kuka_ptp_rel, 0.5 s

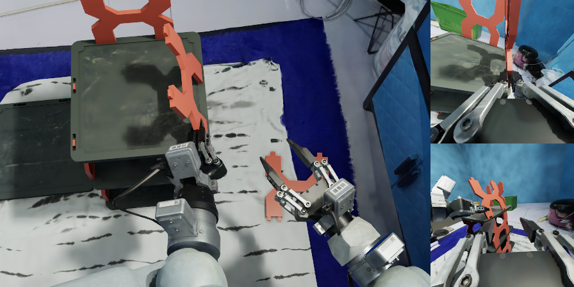R joints -89 59 6 112 20 17 0, 408 -60 360, 86 50 0, 50 -86 -9, 57. L joints 32 -46 53 -120 -58 -21 -67, 477 64 360, 95 -12 -30, -2 -95 33, 6. Camera 109 79 1188, 37 -4 -93, -12 -99 0

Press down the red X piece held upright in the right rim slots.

R: GRIP(57.9)
L: PTP_REL {A1 0.91, A2 -5.02, A3 -0.96, A4 1.48, A5 5.43, A6 13.12, A7 -7.21}
L: GRIP(0.0)
